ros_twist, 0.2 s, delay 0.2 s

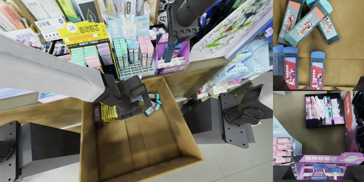R 278 -215 271, 58 2 -82, 5 -100 1, 27. L 107 10 42, 4 -27 -96, -99 -12 0, 46. Camera -42 -28 519, 48 -7 -88, -14 -99 0

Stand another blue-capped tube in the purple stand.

right_twist: {linear: {x: 0.000, y: 0.000, z: 0.000}, angular: {x: 0.00, y: 0.00, z: 0.00}}
right_gripper: {position: 0.017}
left_twist: {linear: {x: 0.000, y: 0.000, z: -0.029}, angular: {x: 0.00, y: 0.01, z: 0.01}}
left_gripper: {position: 0.046}
